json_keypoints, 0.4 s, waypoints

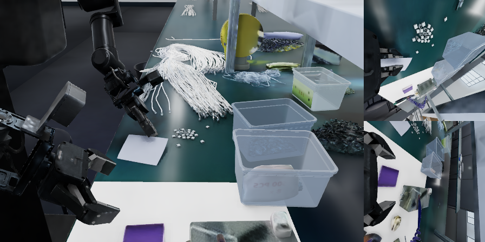R 251 -323 168, 77 23 -59, 27 -96 -2, 107. L 241 98 43, 56 -64 -53, -20 -72 66, 22. Camera 366 -705 507, -3 88 -46, 100 4 0
{"right": {"points": [158.4, -350.8, 239.6, 233.7, -262.2, 169.8, 268.0, -384.0, 166.8]}, "left": {"points": [174.0, 174.3, 107.1, 236.5, 82.6, 57.1, 244.8, 112.7, 29.5]}}

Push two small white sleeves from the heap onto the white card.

{"left": {"points": [181.7, 178.3, 119.9, 242.2, 97.1, 51.1, 253.7, 138.6, 29.1]}}
